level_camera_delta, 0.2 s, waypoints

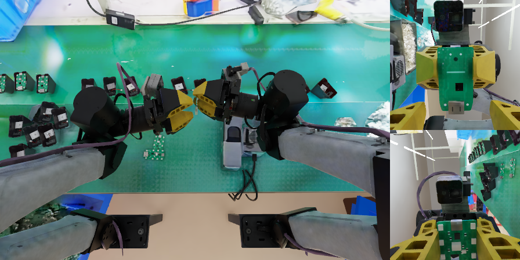R 6 360 240, -98 1 22, 1 100 1, 30. L -18 358 206, 97 0 23, 0 -100 0, 57. Camera 561, 0 92 40, 100 0 0

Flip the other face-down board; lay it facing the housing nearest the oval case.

R522505513496520496494 L473502511501480503501
